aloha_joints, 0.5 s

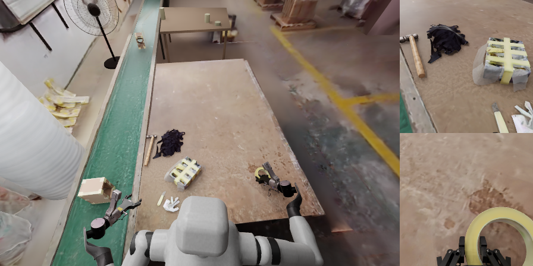R joints -2 56 -5 -84 32 29 36, 474 -392 60, 60 35 -72, 51 -86 0, 21. L joints 52 23 -56 -118 -24 24 -59, 256 430 157, 76 -32 -57, -37 -93 2, 71. Camera -58 0 1222, 62 4 -78, 5 -100 -1
[0.904, 0.399, -0.975, -2.055, -0.411, 0.419, -1.030, 1.00, -0.034, 0.986, -0.091, -1.459, 0.556, 0.499, 0.631, 0.30]

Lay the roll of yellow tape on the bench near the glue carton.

[0.904, 0.399, -0.975, -2.055, -0.411, 0.419, -1.030, 1.00, -0.008, 0.960, -0.118, -1.525, 0.541, 0.548, 0.604, 0.00]
